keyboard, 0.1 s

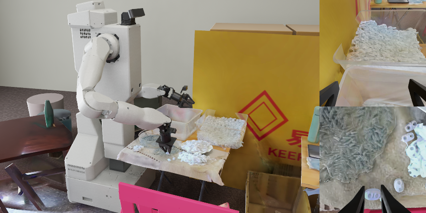R 47 862 1600, 12 96 25, 90 0 -44, 20. L 221 721 2016, 88 37 -30, -33 1 -95, 89. Camera 902, 0 34 94, 100 0 0

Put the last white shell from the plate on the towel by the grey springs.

R> f3 s1 x5
